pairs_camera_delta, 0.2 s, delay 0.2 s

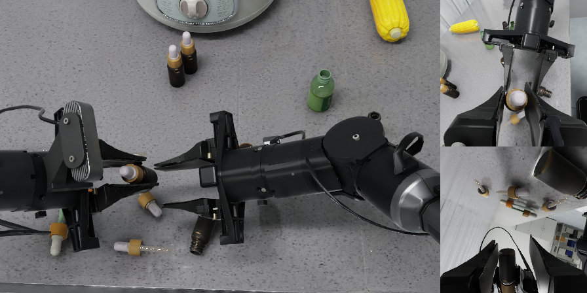R -56 46 670, -88 16 45, 8 98 -19, 36. L -90 31 630, 77 -2 64, 20 96 -21, 22. Camera 690, -2 -51 -86

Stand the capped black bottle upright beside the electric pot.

R: position x=+12 y=-26 z=-43 rotation rx=+3.0 ry=+0.3 rz=-1.1 grip=+1 | L: position x=-11 y=-47 z=+31 rotation rx=-7.2 ry=-5.5 rz=-4.2 grip=-11
